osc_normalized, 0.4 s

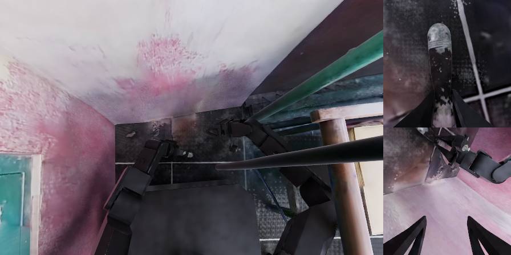R 430 -149 246, 9 80 -59, -36 58 73, 56. L 352 18 30, -10 -37 -93, -96 29 -1, 22. Camera 306 -11 1138, 15 -6 -99, -8 -100 4

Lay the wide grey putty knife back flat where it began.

[0.000, 0.000, 0.000, 0.000, 0.000, 0.000, -0.12, -0.002, 0.006, -0.016, 0.010, -0.002, -0.012, 1.00]
